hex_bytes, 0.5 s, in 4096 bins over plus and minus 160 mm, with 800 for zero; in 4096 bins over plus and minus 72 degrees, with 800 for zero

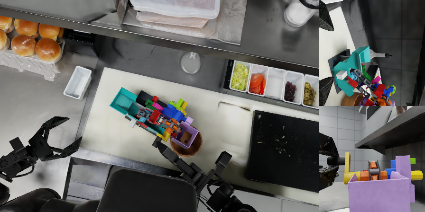R -4 846 78, -76 0 65, 0 100 0, 18. L -294 930 153, 77 26 58, 61 -5 -79, 85. Camera 1110, 0 97 24, 100 0 0

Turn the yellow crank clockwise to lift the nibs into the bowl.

83D8216B0800800800EED8008008008008008001A2
